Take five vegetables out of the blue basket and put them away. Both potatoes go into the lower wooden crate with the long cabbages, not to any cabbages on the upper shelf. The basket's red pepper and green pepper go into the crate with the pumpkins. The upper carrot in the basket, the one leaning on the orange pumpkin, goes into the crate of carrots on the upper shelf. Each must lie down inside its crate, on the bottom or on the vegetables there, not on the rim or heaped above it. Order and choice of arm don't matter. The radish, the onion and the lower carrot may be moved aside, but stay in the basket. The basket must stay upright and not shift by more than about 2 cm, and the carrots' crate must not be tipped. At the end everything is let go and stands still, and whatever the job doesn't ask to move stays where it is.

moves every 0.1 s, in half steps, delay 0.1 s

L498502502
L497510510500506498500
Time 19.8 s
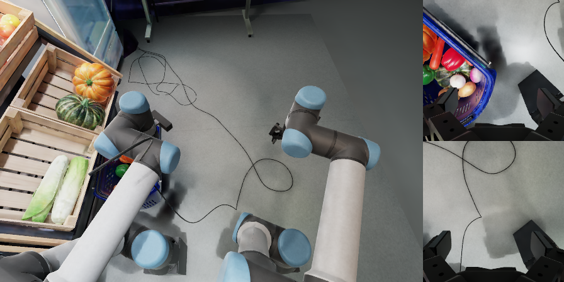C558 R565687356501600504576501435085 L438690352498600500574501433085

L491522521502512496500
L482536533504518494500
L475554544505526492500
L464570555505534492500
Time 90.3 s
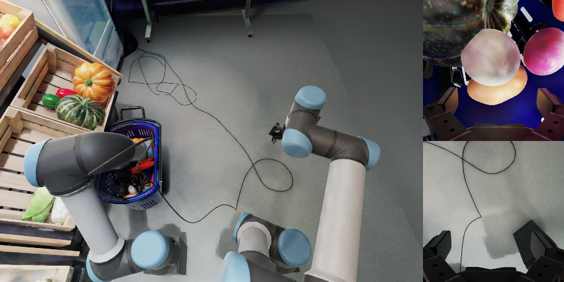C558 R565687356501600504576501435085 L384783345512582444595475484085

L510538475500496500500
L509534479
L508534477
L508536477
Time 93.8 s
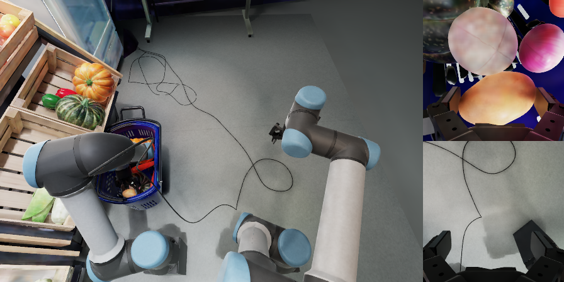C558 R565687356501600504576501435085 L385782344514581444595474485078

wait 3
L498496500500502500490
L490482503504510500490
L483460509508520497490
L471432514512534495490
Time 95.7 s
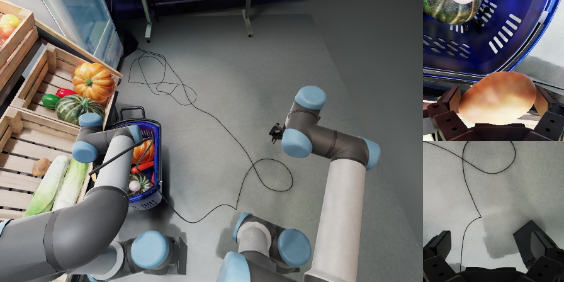C558 R565687356501600504576501435085 L367721343477592467535476409078

L464360442497564508490
L470386448497552508490
L477418462496538506490
L484446473498524504490
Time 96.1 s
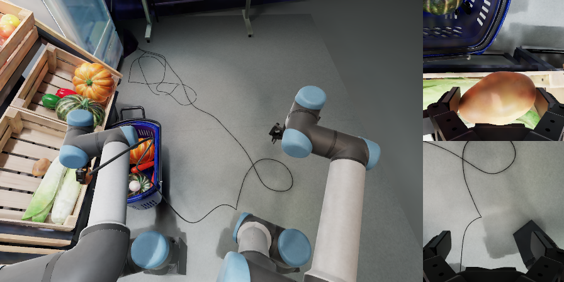C558 R565687356501600504576501435085 L363705337467591474512476404078

L489468483498514504490
L491482491498508504490
L492490495
L494494496
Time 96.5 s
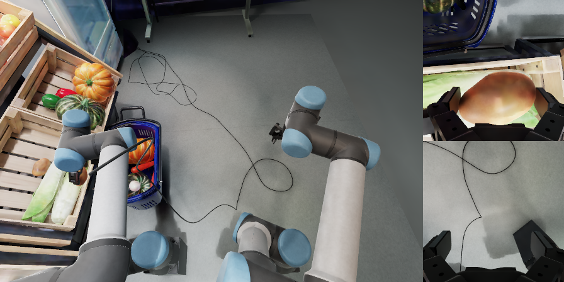C558 R565687356501600504576501435085 L362702335465591475506476403078

L494498496
L496498498
hold
hold
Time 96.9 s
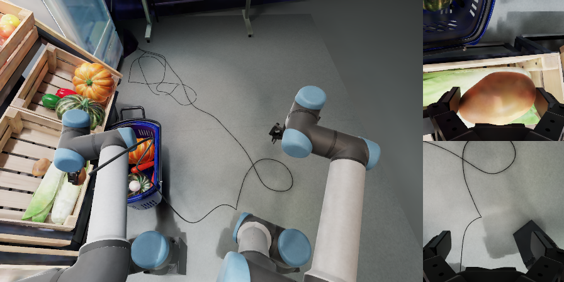C558 R565687356501600504576501435085 L362701335464590475506476403078

hold
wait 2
L494502500
L476504504500502496490
L446508506498504494490
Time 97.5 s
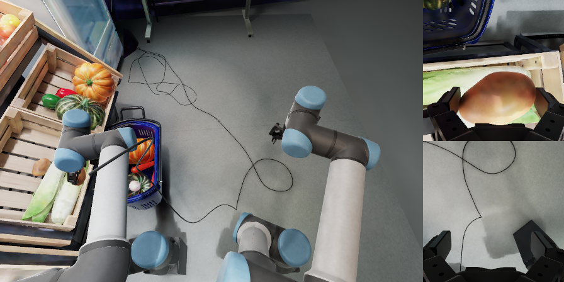C558 R565687356501600504576501435085 L361701335464590475505475403078

L408510507497508490490
L372516503497512488490
L337522494497516486490
L308530478495518486490
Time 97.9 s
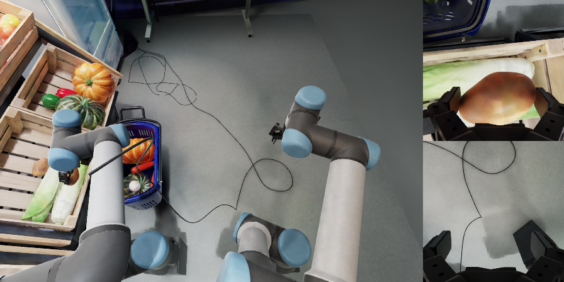C558 R565687356501600504576501435085 L350703335466591475501473404078

L286538459495520486490
L277544440495520486490
L282548424495520488490
L299548416495518490490
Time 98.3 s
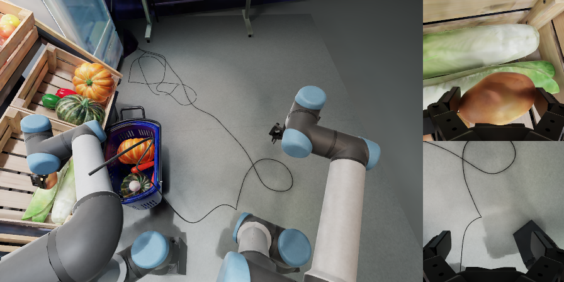C558 R565687356501600504576501435085 L324707330468592475491471405078

L330544418497514492490
L371534433498510494490
L416524454500506496490
L450514474
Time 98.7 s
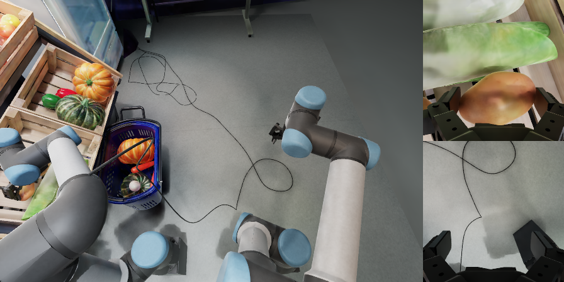C558 R565687356501600504576501435085 L305712321469592475485469406078

L475508488
L488506495
L494504500
L496504502
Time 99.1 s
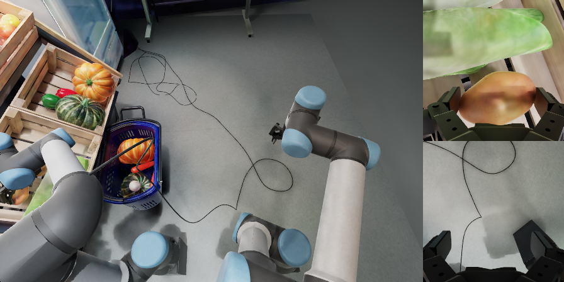C558 R565687356501600504576501435085 L302712319469592475484469406078

L498502502
hold
hold
hold
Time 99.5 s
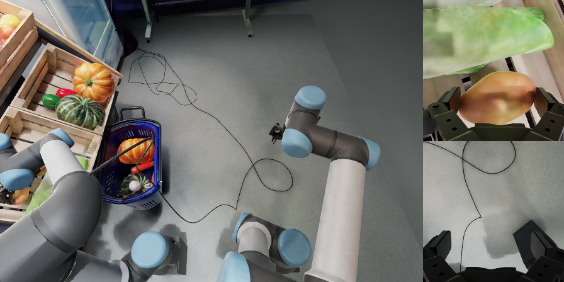C558 R565687356501600504576501435085 L302713319470592476484470406078

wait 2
L498512500
L494522500
L492532499
L492538499
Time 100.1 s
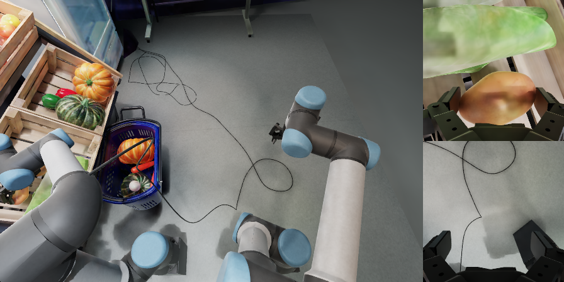C558 R565687356501600504576501435085 L301714319470592476484470406078

L492540497
L492538497
L494534496
L496526496498500500514
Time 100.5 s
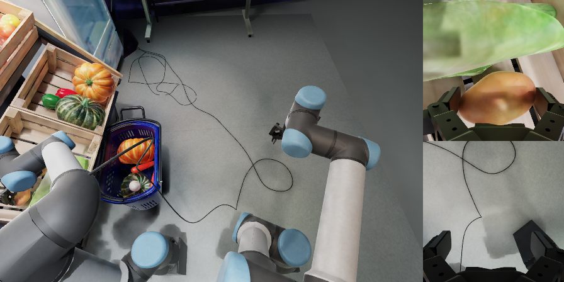C558 R565687356501600504576501435085 L300718319470592476484470406078

L500518496498500500507
L500512496498500500507
L502508496498500500507
L502506496498500500506
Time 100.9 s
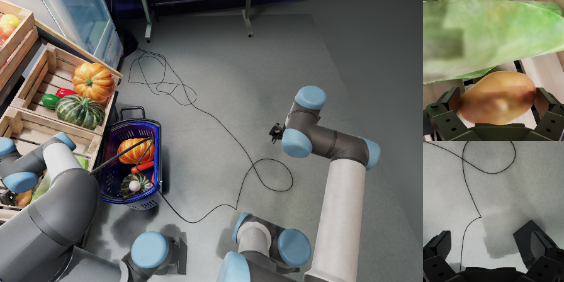C558 R565687356501600504576501435085 L300719319470592476484470406085

L502504496
L502504496
L500502496
hold
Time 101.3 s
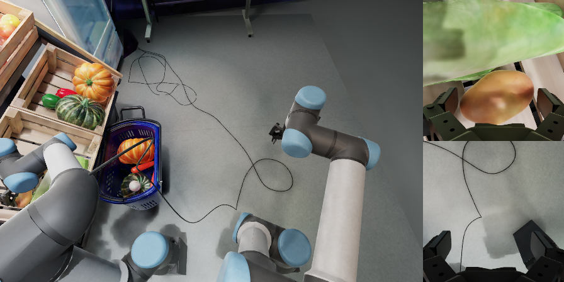C558 R565687356501600504576501435085 L300720319470592476484470406085

hold
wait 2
L504488502
L506476502
L510464501
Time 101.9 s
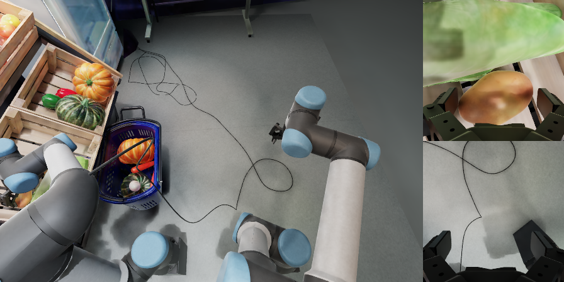C558 R565687356501600504576501435085 L300720319470592475484469406085

L510454501
L512448503
L510454503
L506464504
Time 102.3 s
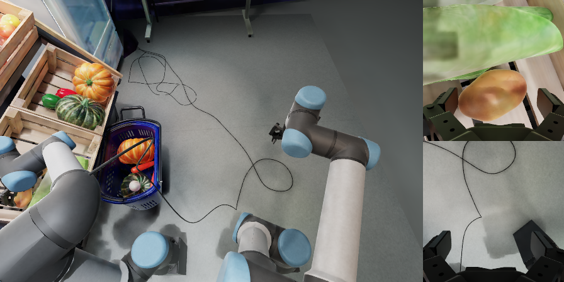C558 R565687356501600504576501435085 L301716319470592475484469406085

L504474504
L500482504
L500486502
L500488502
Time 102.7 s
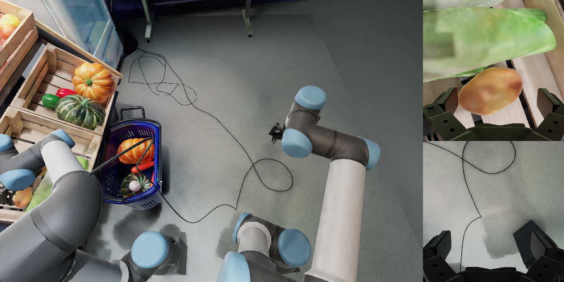C558 R565687356501600504576501435085 L302714319470592475484469406085

L500490502
L500492502
L500496502
hold
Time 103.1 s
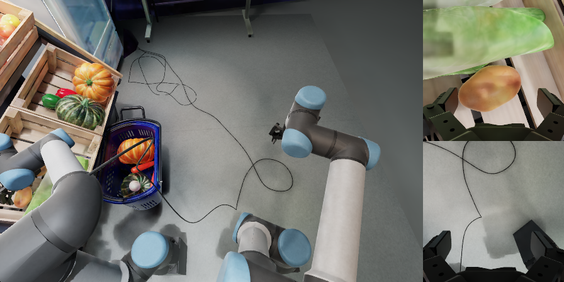C558 R565687356501600504576501435085 L302712319470592475484469406085

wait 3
L513504515504500500500
L552510550516498499500
L611516598532494498500
L679526641548490493500
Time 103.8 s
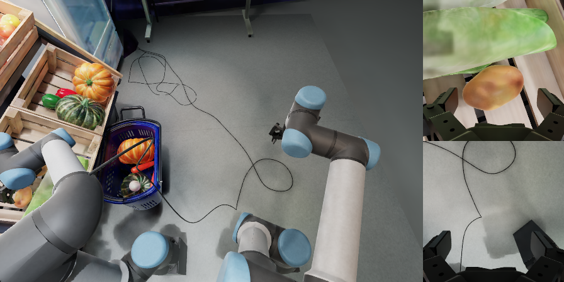C558 R565687356501600504576501435085 L305713322469593478485473405085

L659524623542490493500
L702528636549488486500
L732532633551486478500
L692526604541490481500
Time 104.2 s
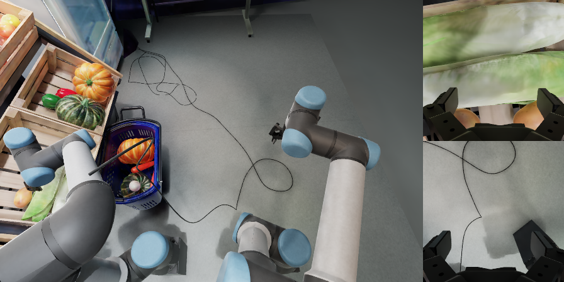C558 R565687356501600504576501435085 L326715339473596495489492401085

L710528597542490477500
L700526580538490475500
L673524562530492476500
L625518541523494482500
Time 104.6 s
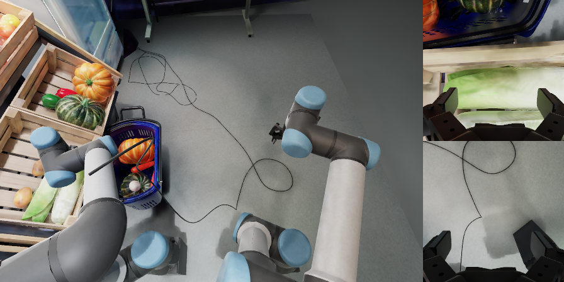C558 R565687356501600504576501435085 L351718351481598511493510401085

L580514522513498487500
L545510511507498491500
L524506504
L514506501
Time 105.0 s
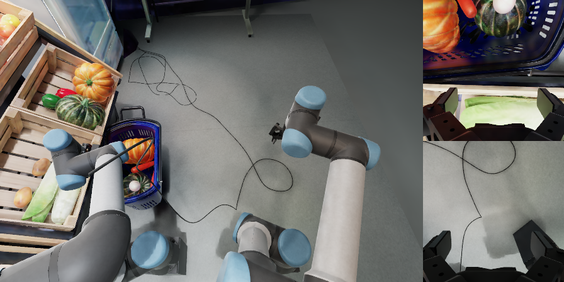C558 R565687356501600504576501435085 L360719354486598516495516401085

L508504499
L506504500
L502504500
hold
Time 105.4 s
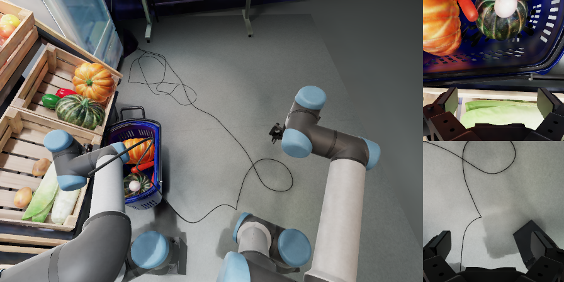C558 R565687356501600504576501435085 L361720354487598517496516401085

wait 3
L498506504
L501522516502494498500
L505546536506488496500
L510576557509480491500
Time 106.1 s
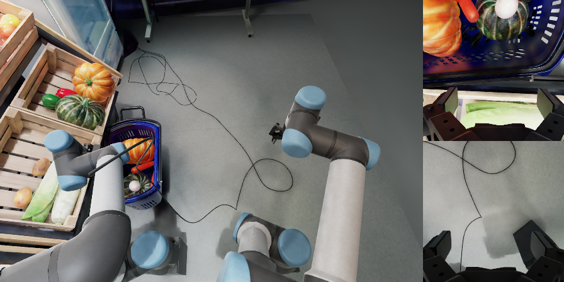C558 R565687356501600504576501435085 L361721355487598517497517402085

L520606577513472489500
L530634588515466485500
L541656593517460481500
L551670591518456477500
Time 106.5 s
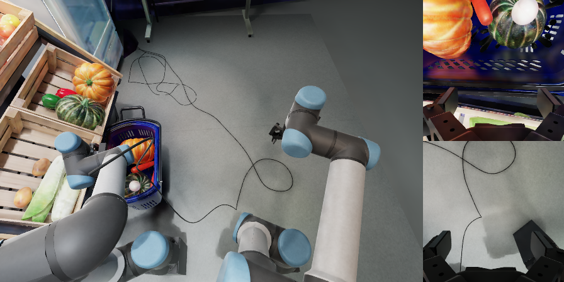C558 R565687356501600504576501435085 L363734364490597521510522403085

L560676582518454475500
L567674569518454473500
L572666555516454473500
L571652539514458473500
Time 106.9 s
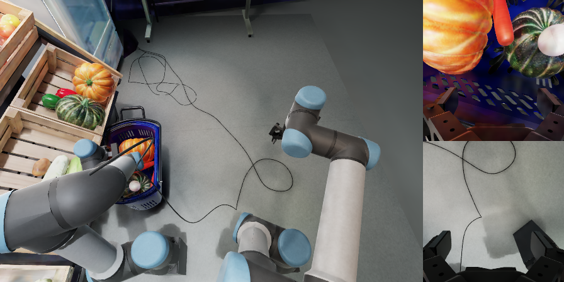C558 R565687356501600504576501435085 L370755374495596528531528409085

L568632525512462475500
L559608516509470479500
L545580509507478485500
L530552504503486490500
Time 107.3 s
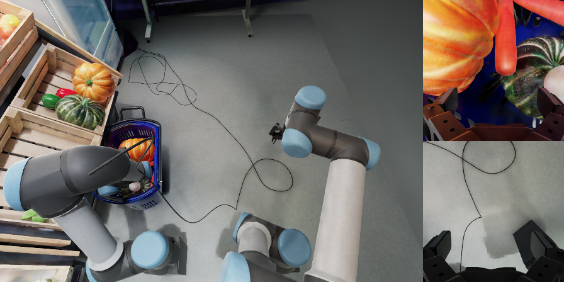C558 R565687356501600504576501435085 L377770377500595532547528416085

L518530501502492494500
L510516501
L506508500
L504504500
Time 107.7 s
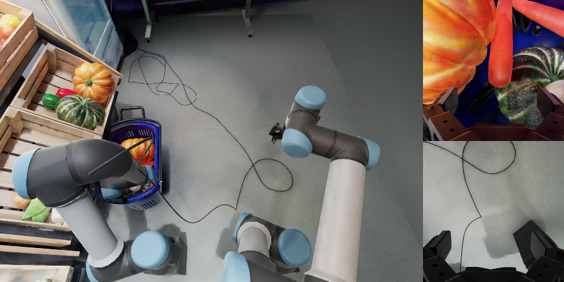C558 R565687356501600504576501435085 L379774377501594533550528418085

hold
hold
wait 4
L500510504500500500460
L502522506500500500460
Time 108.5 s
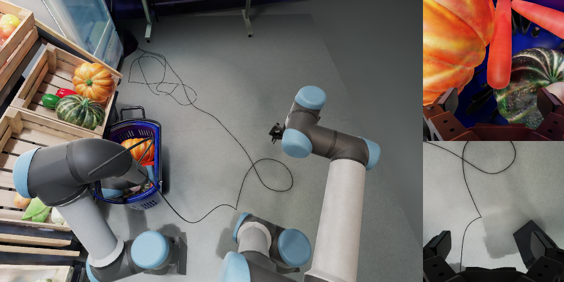C558 R565687356501600504576501435085 L380774377501595533550527418085

L505534510500500500460
L505540512
L505538512502500500472
L503540514502500500486
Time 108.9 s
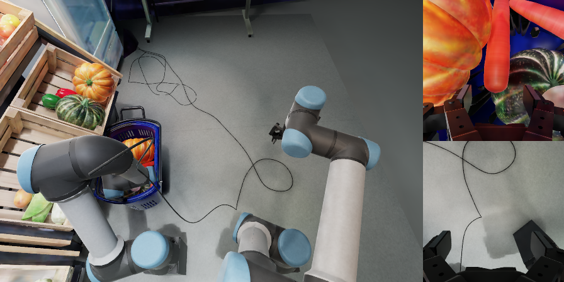C558 R565687356501600504576501435085 L381778378502595532550527418045

L501540516
L499542518
L499540518
L497528516500500502460
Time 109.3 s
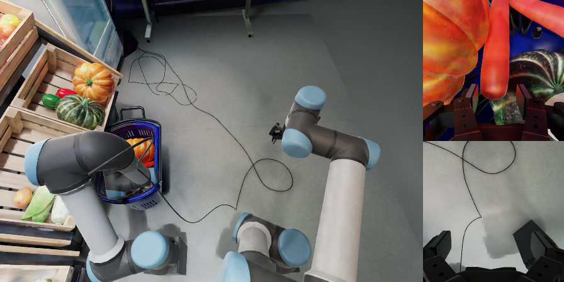C558 R565687356501600504576501435085 L381783379502595533550527418042

L499518512500500502460
L497510510500500502460
L496504506
L496502504500498502470
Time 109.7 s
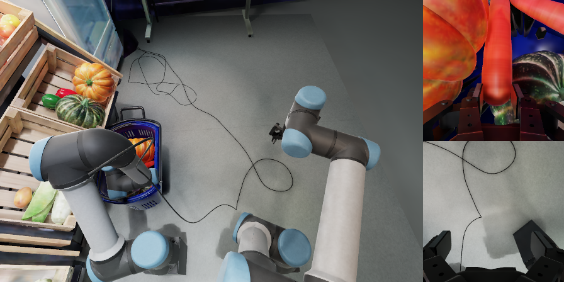C558 R565687356501600504576501435085 L381786380502594533550527418029

L496500504500498502470
L496500504500500502470
L496500504
L496500502
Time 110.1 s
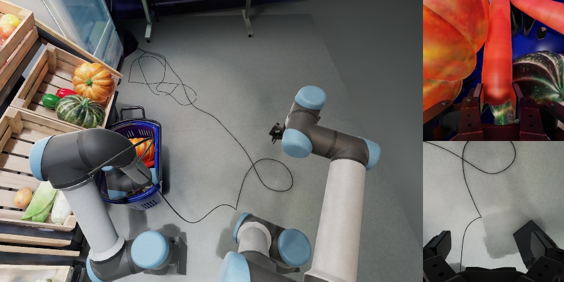C558 R565687356501600504576501435085 L381786380502594533550528418029

L496500502
L496500502
L496492494
L495484486
L495482482
L494474476
L492470473
L492466469
